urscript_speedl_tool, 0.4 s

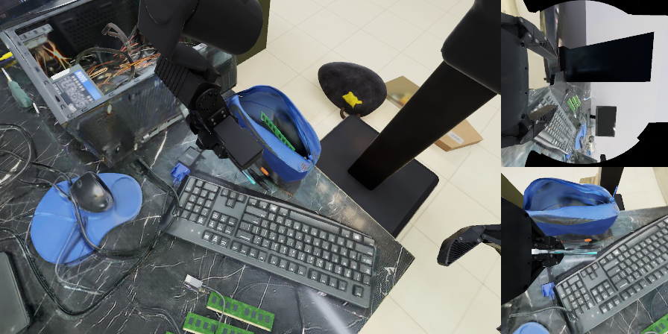R -45 494 280, 16 98 13, -77 21 -61, 9. L 333 426 -21, -81 28 -52, -54 -3 84, 108. Camera 565, 2 90 44, 100 -2 0

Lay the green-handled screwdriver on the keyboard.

speedl(in_tool([0.074, 0.020, -0.009, 0.00, -0.04, -0.20]), a=5) # right
rq_move(255) # right
speedl(in_tool([0.000, 0.000, 0.000, 0.00, 0.00, 0.00]), a=5) # left
rq_move(0) # left
